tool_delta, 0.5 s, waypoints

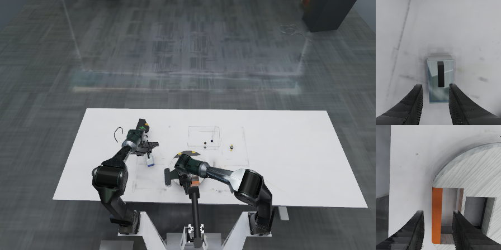R -31 958 281, 1 100 0, -13 0 99, 28. L -249 969 435, -2 100 8, 95 -1 31, 26. Camera 1059, -2 85 53, 100 2 0

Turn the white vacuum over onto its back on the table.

R498499559500499503499 L500500498500500500501
